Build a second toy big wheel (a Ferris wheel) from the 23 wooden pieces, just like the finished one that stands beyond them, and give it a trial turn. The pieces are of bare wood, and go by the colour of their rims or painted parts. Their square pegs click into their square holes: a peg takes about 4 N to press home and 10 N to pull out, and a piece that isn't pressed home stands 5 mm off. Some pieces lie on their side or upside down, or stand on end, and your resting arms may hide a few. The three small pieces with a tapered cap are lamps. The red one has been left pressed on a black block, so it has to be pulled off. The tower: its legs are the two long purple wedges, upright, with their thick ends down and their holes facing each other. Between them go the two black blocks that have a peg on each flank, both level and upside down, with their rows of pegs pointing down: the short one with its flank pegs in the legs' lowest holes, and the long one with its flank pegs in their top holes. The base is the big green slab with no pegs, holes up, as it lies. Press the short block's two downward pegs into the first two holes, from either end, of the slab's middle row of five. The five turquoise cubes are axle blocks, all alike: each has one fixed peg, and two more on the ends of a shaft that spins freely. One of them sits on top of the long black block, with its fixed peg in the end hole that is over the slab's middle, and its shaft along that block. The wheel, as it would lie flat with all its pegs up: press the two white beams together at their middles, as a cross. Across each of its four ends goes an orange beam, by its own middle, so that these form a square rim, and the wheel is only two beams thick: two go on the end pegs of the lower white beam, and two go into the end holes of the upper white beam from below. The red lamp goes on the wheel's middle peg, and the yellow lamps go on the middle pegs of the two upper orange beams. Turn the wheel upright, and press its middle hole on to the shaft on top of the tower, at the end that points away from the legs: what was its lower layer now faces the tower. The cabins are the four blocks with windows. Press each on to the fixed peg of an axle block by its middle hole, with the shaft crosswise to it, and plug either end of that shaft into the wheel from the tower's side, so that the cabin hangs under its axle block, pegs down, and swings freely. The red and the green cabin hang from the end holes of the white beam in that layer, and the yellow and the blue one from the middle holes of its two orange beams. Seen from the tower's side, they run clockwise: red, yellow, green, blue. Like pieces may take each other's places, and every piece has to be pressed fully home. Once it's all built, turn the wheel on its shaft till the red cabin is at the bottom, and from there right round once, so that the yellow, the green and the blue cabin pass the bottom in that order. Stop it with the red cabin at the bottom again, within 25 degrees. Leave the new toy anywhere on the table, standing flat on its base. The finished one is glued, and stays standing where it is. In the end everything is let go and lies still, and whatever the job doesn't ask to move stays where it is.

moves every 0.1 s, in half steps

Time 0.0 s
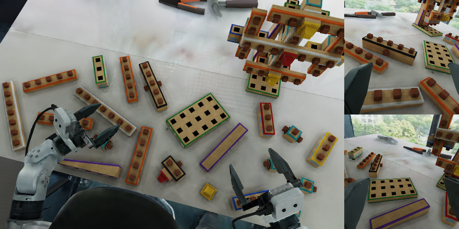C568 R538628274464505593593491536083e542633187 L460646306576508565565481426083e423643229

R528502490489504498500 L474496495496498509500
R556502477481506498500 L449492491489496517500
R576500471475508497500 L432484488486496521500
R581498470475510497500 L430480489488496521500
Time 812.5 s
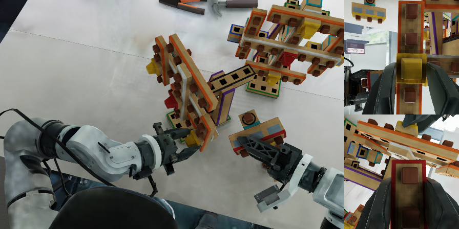C568 R532618281427538557456410502031e562626223 L511627283578549537457500590031e433613278

R507522511511498457490
R505524511510498455490
R505522511510498455490
R507522511512498454490e509478504
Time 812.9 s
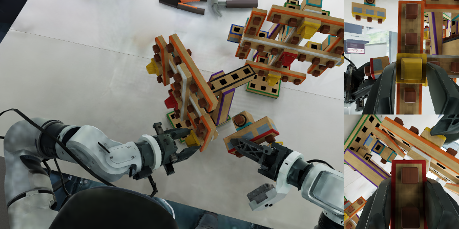C568 R531623282437553556433426495031e563624225 L511627283578549537457500590031e433613278

R507522511512498454490e511478502
R507522513512498454490
R503520514511498457490
R505518513511498457490
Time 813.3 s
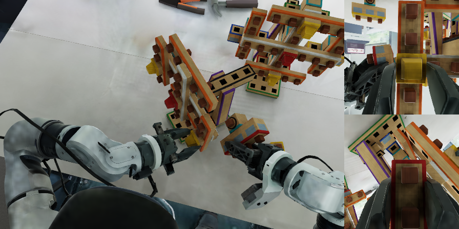C568 R531628283451566557415448488031e564622226 L511627283578549537457500590031e433613278

R507520513511498457490
R507516513512500461490
R507510513510502471490e506484501
R504502509506504482490e509480494
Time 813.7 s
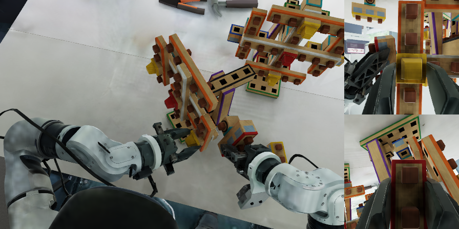C568 R530632283463572558407467482031e563621228 L511627283578549537457500590031e433613278

R501496506506506490490
R493494504505504495490
R495494503505504495490
R495494505505504495490
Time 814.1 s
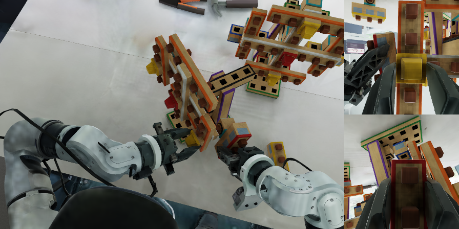C568 R528633282468574559405474482031e564620227 L511627283578549537457500590031e433613278

R499492506505506497490
R501490506e503490497
R501490506e503490497
R501490506
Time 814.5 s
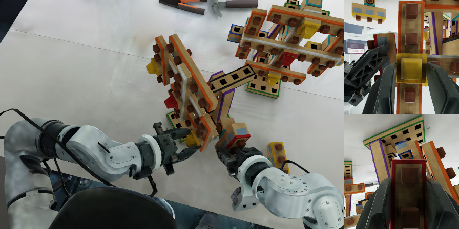C568 R528633282471574560404476483031e565619227 L511627283578550537457500590031e433613278

R501490506
R501490506
R501492506
R503492505
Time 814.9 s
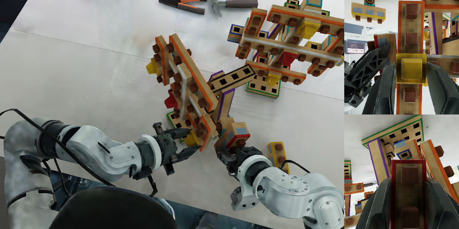C568 R528633282470574560405475483031e565619227 L511627283578549537457500590031e433613278

R503494505
R505496503
R504500501
R504500501
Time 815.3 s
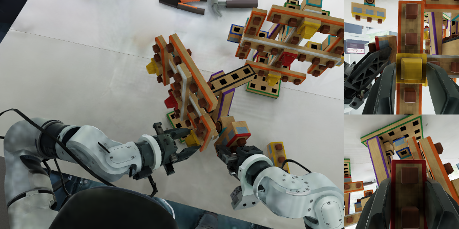C568 R528632283469573561405475483031e565619227 L511627283578549537457500590031e433613278

hold
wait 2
R504500501498500498490
R508498500
R502498498
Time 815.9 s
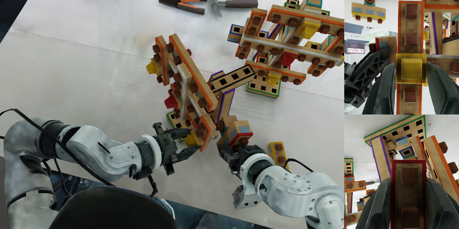C568 R529632283471574561404476484031e565618227 L511627283578549537457500590031e433613278

R490500494
R489500494
R489500494
R492502493e503492495
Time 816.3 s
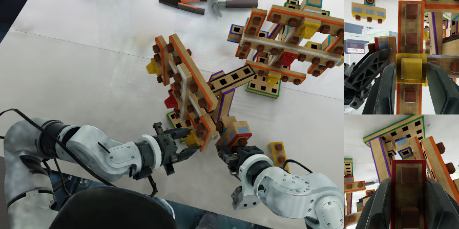C568 R528632283471574561404476484031e565618227 L511627283578549537457500590031e433613278

R494506493e503494493
R499506494
R499506496
R499504494
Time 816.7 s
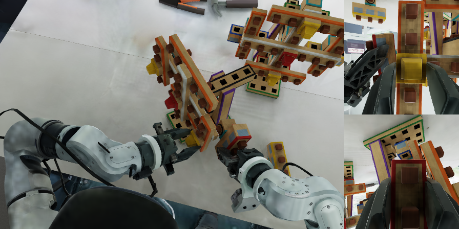C568 R528633282471574561404475484031e565618225 L511627282579549537457501590031e433613278

R499504494
R494504493
R492504493
R495502497502488489490
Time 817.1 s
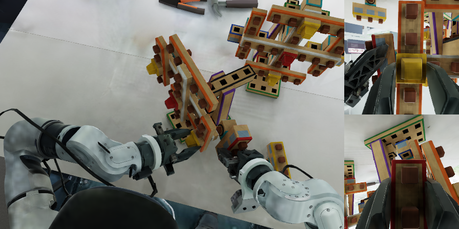C568 R529633281472573562404476484031e565618225 L511627282579549537457501590031e433613278

R498500502506476480490
R503500505509468475490
R504500507511468475490
R503502503506478482490
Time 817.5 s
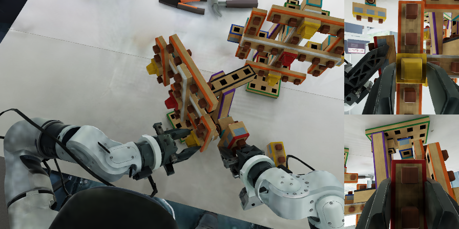C568 R529632283473574562406491468031e565616228 L511627282579549537457501590031e433613278

R503500503506480482490
R501498506506476482490
R501500504505480485490
R498502502503488493490e504486501
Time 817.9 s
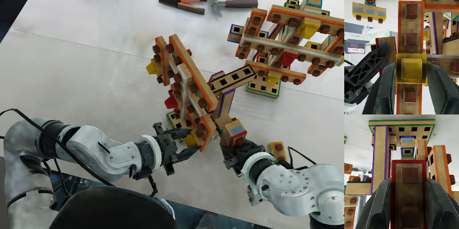C568 R530631284473574562409502458031e565616231 L511627282579549537457501590031e433613278

R496502499e507484492
hold
hold
hold
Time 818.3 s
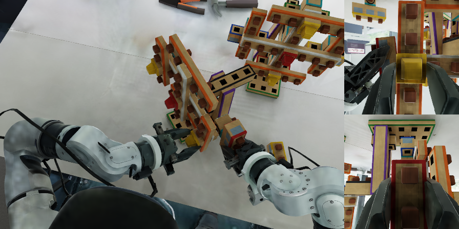C568 R530631284472574562410502457031e566614230 L511627282579549537457501590031e433613278

hold
R495500497498498500490 L500498502
R493500495497496503490
R486502491495492505490 L503496503500498498490
R477502487495490507490 L503494505501498496490
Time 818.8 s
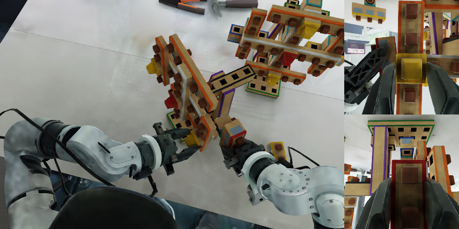C568 R530631284472574561410501457031e566614230 L511627282578550537457500590031e433613278

R465502479494486510490e505486493 L505490505501496494490
R457502475492482512490e505484493 L506488507503496493490
R462504478492482510490 L506488509503496493490
R462504478492482512490 L504490509501496494490
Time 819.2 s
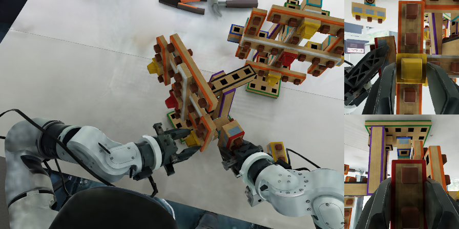C568 R529631283472574561410501457031e566611229 L511627282579549538457500590031e433613278

R465504479492484512490 L506488509501496494490
R471502482494488510490 L503490505501498496490
R479502486495490507490 L503492505
R483502489497492505490 L503494503
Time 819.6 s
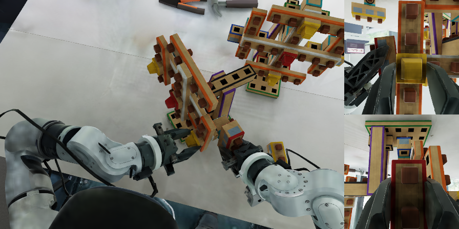C568 R529631283472574561410501457031e567611228 L511627282579549538457500590031e433613278

R488502492497494505490e504486491 L503494503500498498490
R492500493498496502490e504482489 L500496502
R498500498500498500490 L500498502500500500490
hold
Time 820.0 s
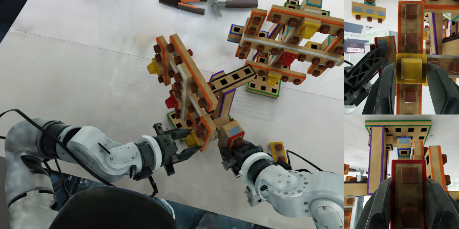C568 R529631283472574561410501457031e567609227 L511627282579549538457501590031e433613278

Le504508501
Le504510501
hold
hold
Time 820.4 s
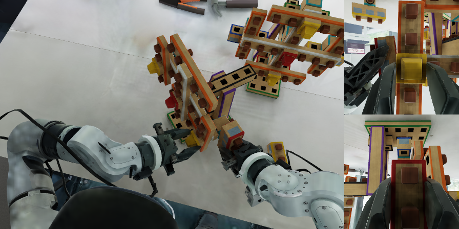C568 R529631283472574561410501457031e567609227 L511627282579549537457500590031e434614278

hold
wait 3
R498500498500500500525
R500500498500500500525
R500500500500500500520
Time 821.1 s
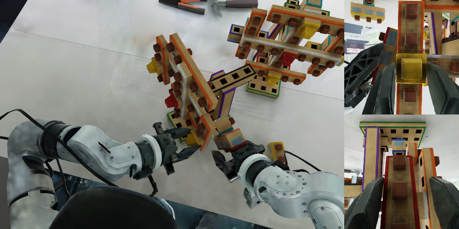C568 R527632282469574559411500454053e567609227 L511627283578549538456500590031e434614278

R510498506
R510476506
R505452505
R502438502
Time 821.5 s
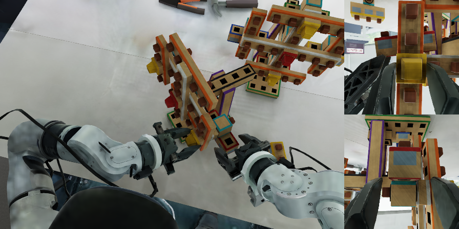C568 R528626283472574561411504454055e567604227 L511627283578549538456500590031e434614278

R498436498497502505500
R500462498495502505500e497454495
R500490498493502504500e499476494
R500506500495502503500
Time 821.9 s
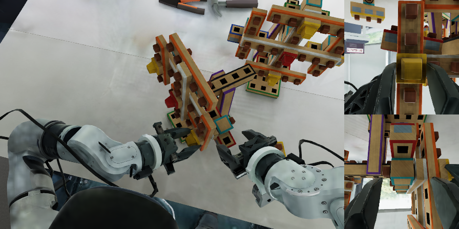C568 R528619282471575560411502454055e567596227 L511627283578549538456500590031e434614278

R501500504
R503498503
R503498503
R503500503
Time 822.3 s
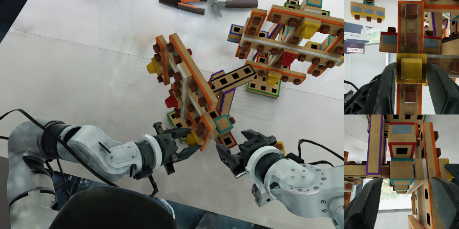C568 R528620283471575560411501455055e567596227 L511627283578549538456500590031e434614278

hold
hold
hold
hold
R504488507499508515500
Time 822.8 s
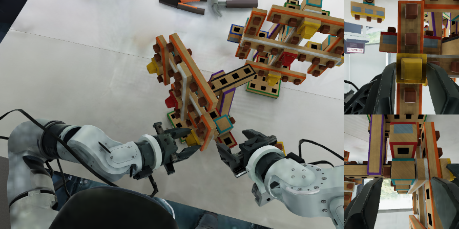C568 R528619283471575560410500456055e567596227 L511627283579549538456500590031e434614278

R509480512496514530500
R512472518495518540500 L500500500500500500526
R508468519495516544500 L500500500500500500526
R508466519497516544500 L500500498498500500521
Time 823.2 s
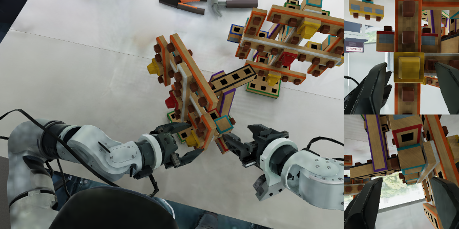C568 R531616286462569561408479466055e568597225 L511626283579548539456500590054e434614278

R508466517497516544500 L499504496
R506466517497516544500 L497476495
R506464517497516544500 L495448495
R505466515497516542500 L473440490494500499466
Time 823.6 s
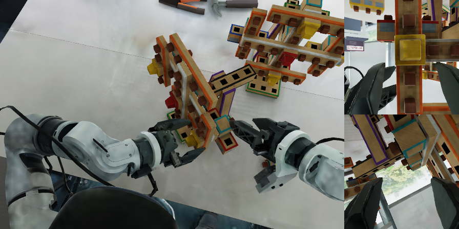C568 R533612289453560564413455478055e568599224 L510620283579548539456500590049e433610279

R505468513497514540500 L451450484485500497466
R502474510498510529500 L451464482487502497480
R503472512499512531500 L468472487477506489500e462502476
R505472513496514538500 L475482499466506485500e468518476
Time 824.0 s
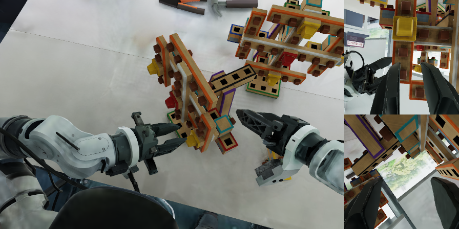C568 R535608292448552568422439486055e568599223 L503614281581548534456511589022e426606275

R507468515495516544500 L477484515459502480500
R508464517495516544500 L480480523461502480500
R508464517497516544500 L484482522461502480500
R508464517495516544500 L485484524461502480500
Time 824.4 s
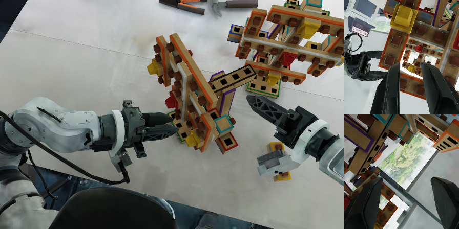C568 R537604295444540573439421497055e568599222 L500611285586545522460537584022e422609271

R508466517495516544500 L482488522459502480500
R508464517497516544500 L482486522459502480500
R510466516495516544500 L482486522459502480500
R507462515497516544500 L484486522458502479500
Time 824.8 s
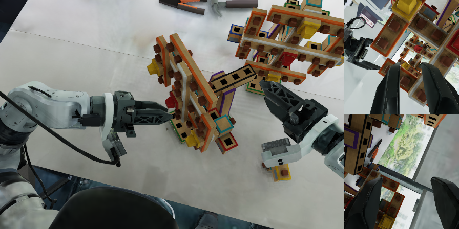C568 R540599299445528578461408506055e568600221 L497609290591539512465560572022e421610270

R505460515498516546500 L484486522456502479500
R507464515498516546500 L484486520456502479500
R505462513498516546500 L486488520456504479500
R507468511495516544500 L485484518456504479500
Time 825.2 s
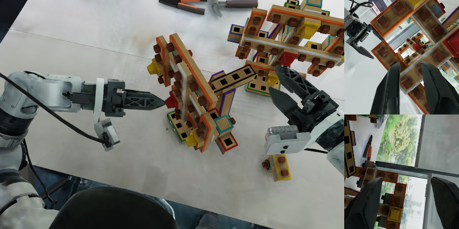C568 R543595302449517584487402512055e568601219 L495607294595530504473579555022e421611270

R508478507495516544500 L485486518456504479500
R511484502495514542500 L485484518458504477500
R512494497493514543500 L486482520458504477500
R513498493493516541500 L486480520458504477500
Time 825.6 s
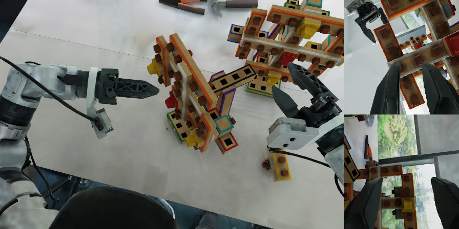C568 R547597303457511589515403519055e568602216 L492604299598518498484593533022e423611272

R515510486491516541500 L484480520458504477500
R515512482492514539500 L484482520458504477500
R514516480493514541500 L484482520458504477500
R516520480492514539500 L484480520458504477500
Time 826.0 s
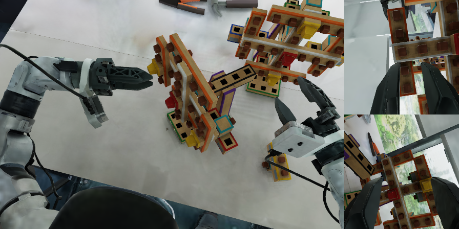C568 R552604299466510593540411524055e567605210 L489602303600505494496599509022e425611274

R516524480490514539500 L488484513474502483500
R518526480490514539500 L493488504488502490500
R518530480488514539500 L498492498
R518532480488514539500 L499494496
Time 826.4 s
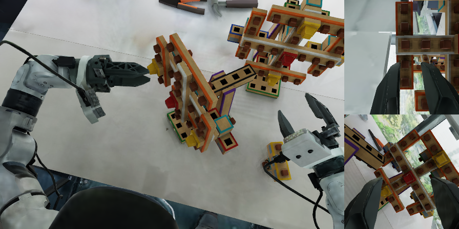C568 R557611296474511596562426525055e566609205 L488601305600500494500600501022e426611274

R516534480488514539500 L499492496
R518536480488514539500 L499492496
R518536482486514538500e491506477 L499492496
R518536482486514538500e491504479 L500494498
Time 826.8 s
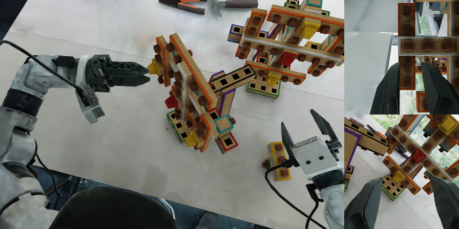C568 R561620292482515597580445524055e564612201 L488601304600499493501600500022e426611274

R518538482486514540500
R518538482488516539500
R520540481486516540500
R522542479484516540500
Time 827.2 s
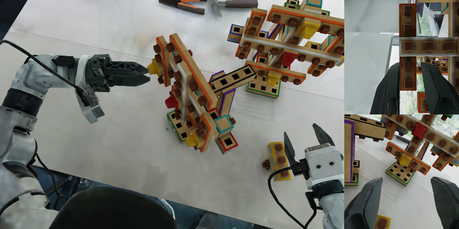C568 R566628288489521597593467518055e563614198 L488600304600498493502600500022e426611274

R512526487492510526500
R510522488493508524500 Le502510500
R508522490493508524500 Le502512500
R510526488492508526500
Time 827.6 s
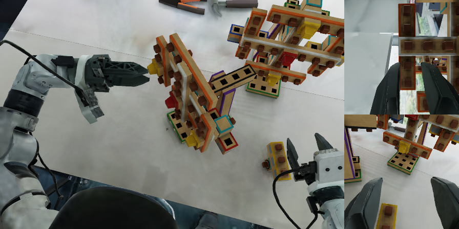C568 R568632286492525597597480513055e562615197 L488601304600499493501600501022e426611274

R502516491494504518500
R502514491495504515500
R501512494495504513500
R503510493497504513500
